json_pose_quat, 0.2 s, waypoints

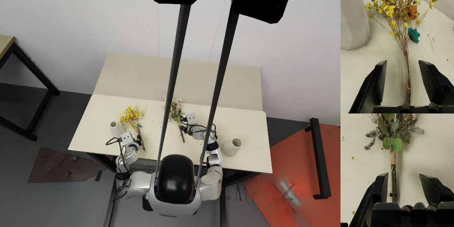R 348 -42 60, 53 36 -77, 38 -91 -16, 43. L 251 234 64, 78 13 -61, 38 -88 30, 43. Camera -87 26 1029, 46 3 -89, 9 -100 2
{"right": {"position": [0.348, -0.042, 0.060], "rotation": [0.140, -0.927, -0.158, -0.310], "gripper": 0.043}, "left": {"position": [0.251, 0.234, 0.064], "rotation": [0.050, 0.863, 0.245, 0.440], "gripper": 0.043}}

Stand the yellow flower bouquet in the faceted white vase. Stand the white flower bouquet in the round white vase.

{"right": {"position": [0.351, -0.023, 0.056], "rotation": [0.146, -0.929, -0.159, -0.302], "gripper": 0.042}, "left": {"position": [0.253, 0.222, 0.055], "rotation": [0.061, 0.864, 0.251, 0.432], "gripper": 0.042}}
